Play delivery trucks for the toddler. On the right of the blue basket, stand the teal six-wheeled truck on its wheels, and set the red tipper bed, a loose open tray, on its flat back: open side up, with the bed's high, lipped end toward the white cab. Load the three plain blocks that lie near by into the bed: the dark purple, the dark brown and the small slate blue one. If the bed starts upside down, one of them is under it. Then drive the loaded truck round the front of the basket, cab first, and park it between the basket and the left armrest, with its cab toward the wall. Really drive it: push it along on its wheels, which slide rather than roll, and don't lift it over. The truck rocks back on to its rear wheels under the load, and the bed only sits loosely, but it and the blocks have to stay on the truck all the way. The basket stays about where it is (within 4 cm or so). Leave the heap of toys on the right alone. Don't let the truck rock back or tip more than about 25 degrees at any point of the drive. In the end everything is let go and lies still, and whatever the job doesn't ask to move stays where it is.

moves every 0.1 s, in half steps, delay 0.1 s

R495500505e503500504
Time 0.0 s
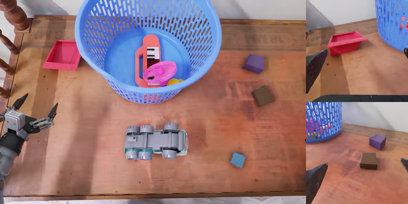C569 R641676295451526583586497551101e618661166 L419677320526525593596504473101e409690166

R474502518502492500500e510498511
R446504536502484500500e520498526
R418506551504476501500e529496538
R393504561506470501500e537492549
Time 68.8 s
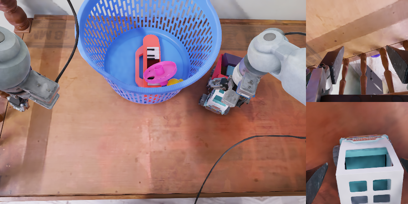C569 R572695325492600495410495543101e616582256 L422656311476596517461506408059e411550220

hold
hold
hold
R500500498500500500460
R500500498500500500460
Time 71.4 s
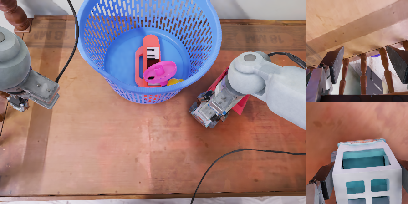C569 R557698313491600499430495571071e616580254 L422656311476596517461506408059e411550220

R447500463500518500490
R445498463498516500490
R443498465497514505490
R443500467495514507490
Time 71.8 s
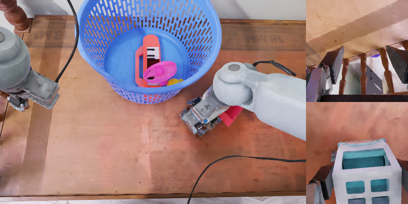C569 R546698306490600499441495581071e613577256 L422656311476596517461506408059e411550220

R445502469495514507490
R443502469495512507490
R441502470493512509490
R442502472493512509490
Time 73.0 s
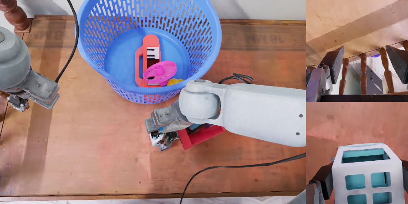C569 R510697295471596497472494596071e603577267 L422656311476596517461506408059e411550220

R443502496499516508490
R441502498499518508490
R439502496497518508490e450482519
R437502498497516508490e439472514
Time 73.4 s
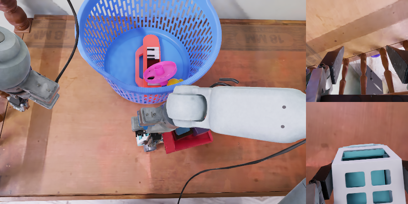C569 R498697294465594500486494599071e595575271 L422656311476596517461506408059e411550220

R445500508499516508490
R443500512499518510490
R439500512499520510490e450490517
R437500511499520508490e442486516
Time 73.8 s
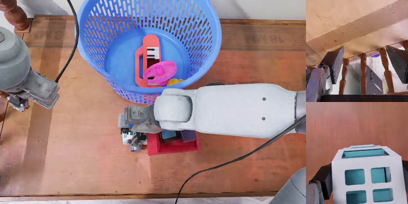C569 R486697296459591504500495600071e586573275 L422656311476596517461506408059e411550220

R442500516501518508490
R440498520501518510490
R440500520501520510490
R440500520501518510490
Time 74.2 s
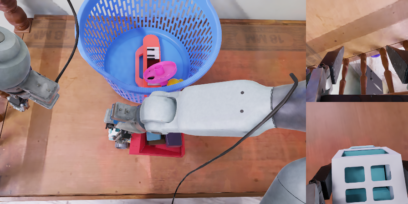C569 R475697300455588511515495599071e577573279 L422656311476596517461506408059e411550220

R442500520501516506490
R448500521501514504490
R462498515500510502490
R470496514500508502490e491522519
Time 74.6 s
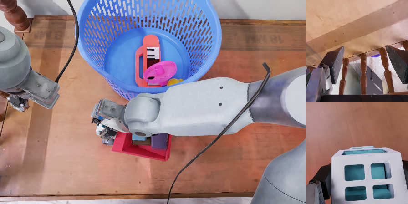C569 R465698304453587517526495596071e570575283 L422656311476596517461506408059e411550220

R471494512500506500490e494524519
R473494512500506502490
R479494509
R485496506500504500490
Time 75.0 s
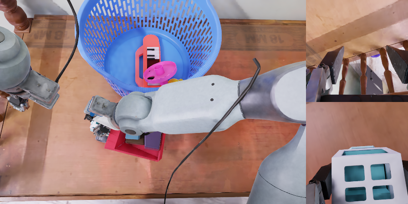C569 R460697306454587519530495595071e568578286 L422656311476596517461506408059e411550220

R485494506
R483494506500504500490e497516510
R485494508e504518512
R487494506
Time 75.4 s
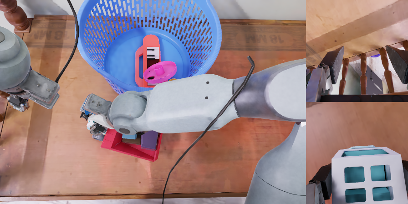C569 R458697307455587521532494594071e566579287 L422656311476596517461506408059e411550220

R489492506500502502490
R492494503
R494496501
R496498501
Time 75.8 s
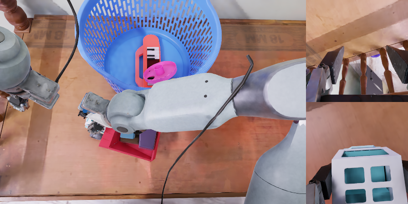C569 R457696308455587521533495594071e566580287 L422656311476596517461506408059e411550220

R496498501
R496498501
R496498501
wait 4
R500498500500500500532 L500500500500500500540
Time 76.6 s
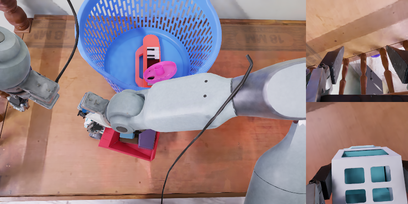C569 R456696308455587521534495594071e566580287 L422656311476596517461506408059e411550220

R500498500500500500531 L500500500500500500540
R506490497500500500528 L500500500500500500532
R513480494500500500511 L500500500500500500513
R528458486
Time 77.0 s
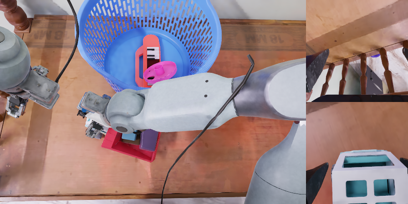C569 R456694308454586521534495594100e568579286 L422656311476596517461506408099e411550220

R541444476
R560442464500494500500 L514504498
R574450450500488500500 L525508495
R591460445500484498500e581448412 L557518488498500498500
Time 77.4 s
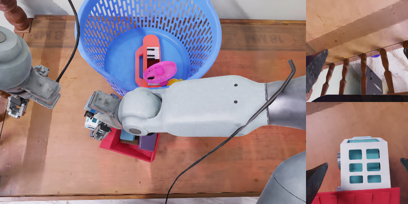C569 R465683303453586520531495595101e579573278 L424656311476596517461506408100e412549221

R599468442500482498500e579446396 L581526485497498496500
R612472450502482498500 L599532483497498496500
R619476452500482498500 L604536480497498496500
R621478457498482500500e605504381 L604538480495498497500
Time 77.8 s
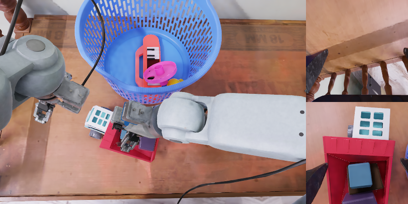C569 R485676293451586514518494598101e598568260 L440661308478596516464507407100e417548227

R622476463498480500500e589504369 L600538480495498497500e526504559
R627474473500482498500 L585542486497498496500e518508558
R624472475500482500500 L573546488
R618474474500484502500e567548384 L535542491
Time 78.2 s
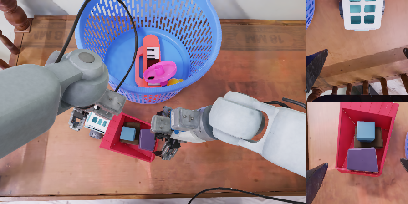C569 R510671286451587506502494600101e618573236 L459668306481597514466507406100e423548236

R612474477498484502500e545542389 L508536497
R585480488500490500500 L496522499
R552484497500496502500 L495510497
R524492497
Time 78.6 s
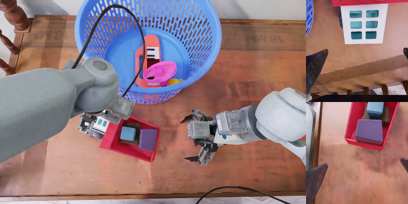C569 R530666282450586500492495600101e628582218 L462674305481597513466506406100e426549241

R508498501e495492493
Re492488499
hold
hold
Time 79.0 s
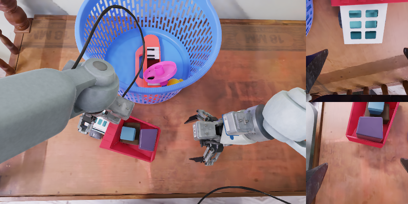C569 R532666282449586500491495599101e629582216 L461674305481597513466506406100e426549242

hold
L498508500
L496514503
L492534503
L488548504
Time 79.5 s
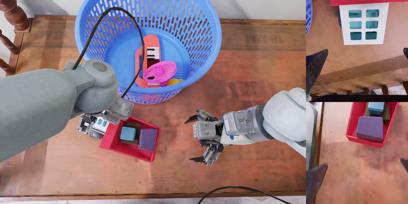C569 R532666282449586500491495599101e629582216 L461676306481597514466506406100e425549243

L486558500
L486560502
L488560504
L488556502
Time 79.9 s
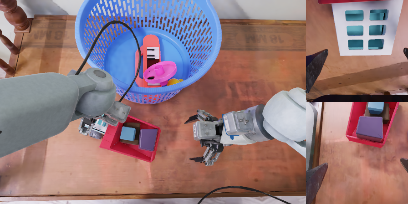C569 R532666282449586500491495599101e629582216 L458687307481597514466507406100e425553250

L490540501
L494528499
L498512500
L500504500
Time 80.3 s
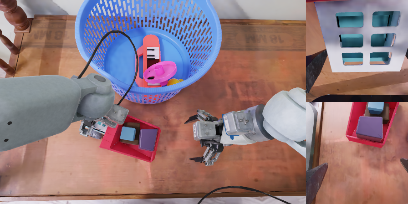C569 R532666282449586500491495599101e629582216 L457695307481597513466506406100e425556256

hold
hold
L500500500500498500460
L500500500500498500460
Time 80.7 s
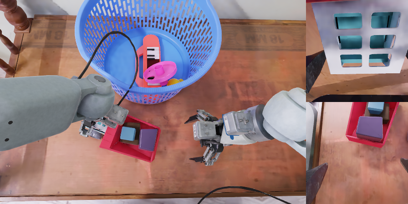C569 R532666282449586500491495599101e629582216 L457695307481597513466506406096e425556257

L500500500500500498460
L500500500500500498460
L502498500500500500460
L502498500500500500460
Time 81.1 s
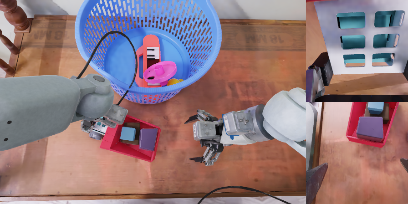C569 R532666282449586500491495599101e629582216 L457695307481597513466506406071e425556257

L500500500500500500460
L500500500
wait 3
L498502502
L496506503
L489510506500502500490
L483512508
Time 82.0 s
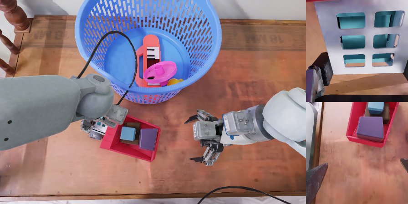C569 R532666282449586500491495599101e629582216 L456695308481597513466506406071e425556257

L475512511500504500490
L470510514500506502490
L462508517500506502490e490502497
L458504520500506502490
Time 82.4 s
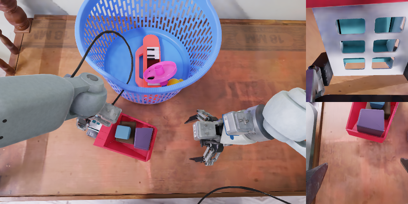C569 R532666282449586500491495599101e629582216 L452697310482597514462506408072e423557257

L451500525500506502490
L451498529500508500490
L452498533500508500490
L452498533500508502490e469512496
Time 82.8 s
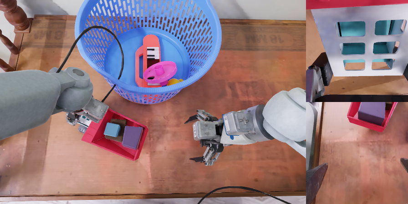C569 R532666282449586500491495599101e629582216 L444698315483598514456506410071e419558256

L452498535503510504490e472512500
L456502534502510502490
L456502534503510504490
L454500536503510506490
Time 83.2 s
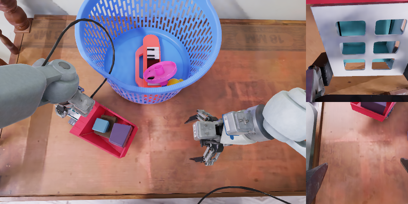C569 R532666282449586500491495599101e629582216 L436697321483597517449506414071e415559255

L457500538505512507490
L459500540505512505490
L461502540503512506490
L459500542505514505490
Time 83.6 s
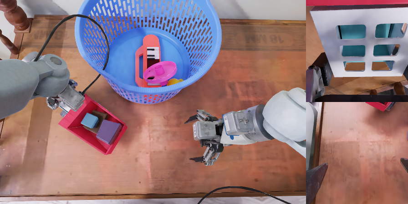C569 R532666282449586500491495599101e629582216 L428697328482596521440506420071e414560256

L462500544505514505490
L462500544505514505490
L466500547505516505490
L466500547505516505490e483516510
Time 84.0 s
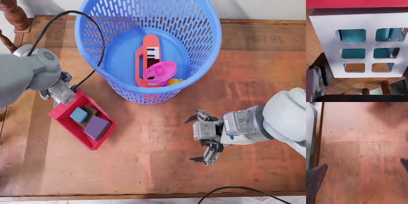C569 R532666282449586500491495599101e629582216 L422697337481595526431506428071e412562257

L468502547505518505490e481518511
L472502548505518505490
L474500550505518505490
L475500552506520503490
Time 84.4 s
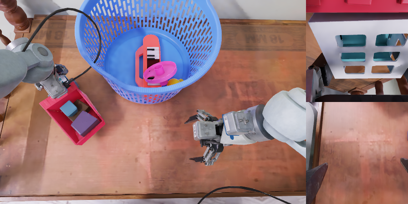C569 R532666282449586500491495599101e629582216 L417697346482593531422506438071e410565260

L477500554506520503490
L479500553505520505490
L483500555505522505490
L485500554506524503490e484522514
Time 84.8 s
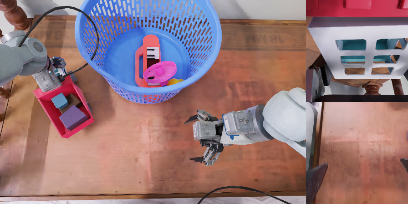C569 R532666282449586500491495599101e629582216 L414697356486592537413506452071e409568262

L489500554506524503490e480524513
L493500555506524503490
L500498557506526501490
L500498557506526501490
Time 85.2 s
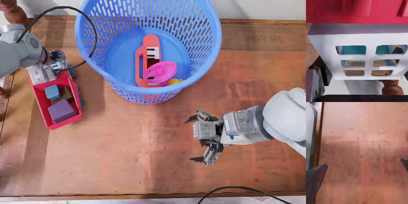C569 R532666282449586500491495599101e629582216 L413697366492590542405506469071e406572265

L497498537504514501490
L500498530502514502490
L507500533502518502490
L502498530502514502490
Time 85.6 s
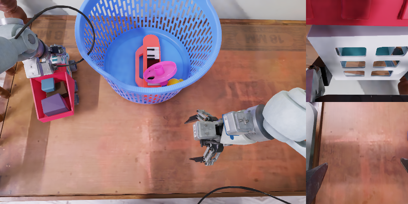C569 R532666282449586500491495599101e629582216 L414697373497589545402506482071e406575268

L504496526502512500490
L505494524500512500490
L503494522500510502490
L502494518502506502490
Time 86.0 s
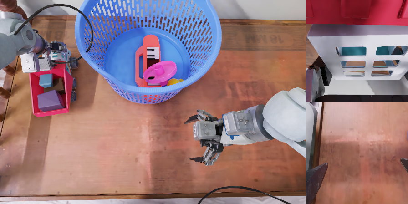C569 R532666282449586500491495599101e629582216 L415697377502590544401506491071e406577270

L504494516502506500490
L506494515502508500490
L504494516502508502490
L504492514
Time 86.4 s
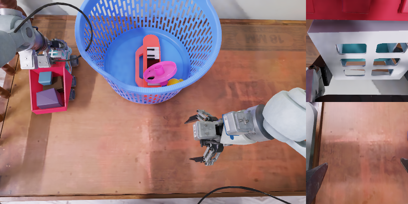C569 R532666282449586500491495599101e629582216 L415696379504589545400506496071e406578271

L503492510500504500490
L503492508
L501496508
L501498506
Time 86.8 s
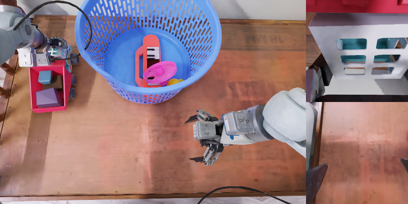C569 R532666282449586500491495599101e629582216 L416695380505589544400506498071e407578271

L501498504
L501498504
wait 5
L500500500500500500531
L500500500500500500531
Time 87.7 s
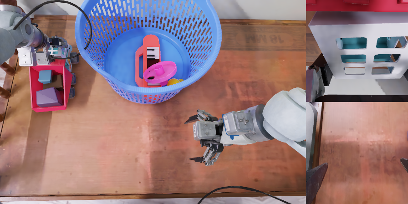C569 R532666282449586500491495599101e629582216 L416695381505589545400506498072e407578271

L501492496500500500527
L501484490500500500511
L499462476
L495448464
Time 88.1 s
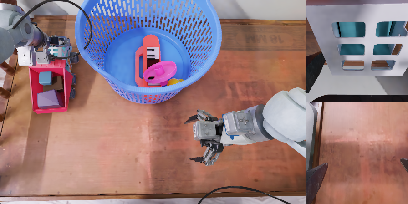C569 R532666282449586500491495599101e629582216 L416692380505589545400506498100e407576269

L497438448e496448442
L499440434e497444432
L501446415
L503454405
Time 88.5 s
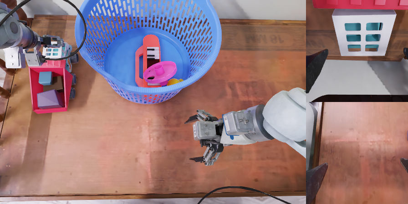C569 R532666282449586500491495599101e629582216 L415680371504589546400505498100e405567258

L503470421
L504482443
L502496469
L502500486
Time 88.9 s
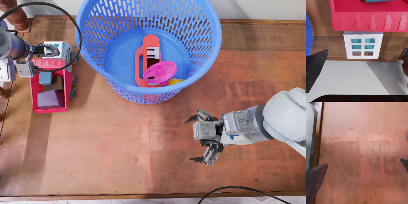C569 R532666282449586500491495599101e629582216 L416674358504589546400506498100e403561246

L501504492
L499502494
L499502494
L499502496
L499502496
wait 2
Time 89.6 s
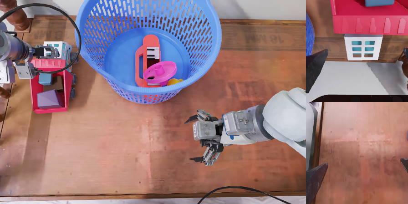C569 R532666282449586500491495599101e629582216 L416674357504589545400506498100e403561245

hold
hold
hold
hold
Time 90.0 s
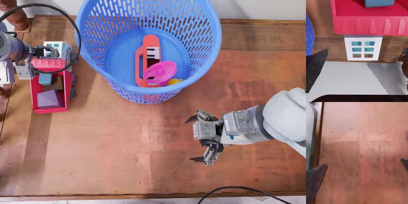C569 R532666282449586500491495599101e629582216 L416674357504589545400506498100e403561245

hold
hold
hold
hold
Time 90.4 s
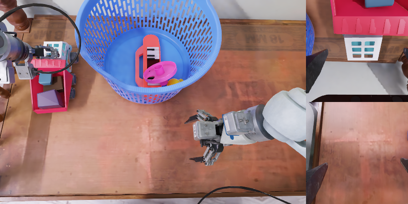C569 R532666282449586500491495599101e629582216 L416674357504589545400506498100e402561245

hold
hold
hold
hold
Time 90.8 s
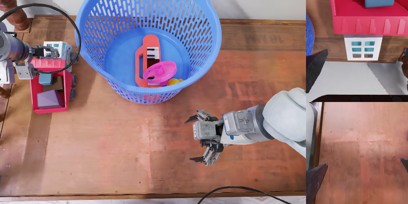C569 R532666282449586500491495599101e629582216 L416674357504589545400506498100e402561245

done
